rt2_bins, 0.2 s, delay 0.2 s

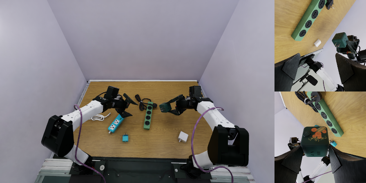R 339 -198 170, 46 55 -70, -65 -33 -69, 57. L 319 42 166, 34 -65 -68, 51 -47 72, 82. Camera -122 -21 828, 67 5 -74, 3 -100 -3

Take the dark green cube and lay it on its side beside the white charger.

0 119 110 127 114 137 132 118 120 132 124 142 134 116 57
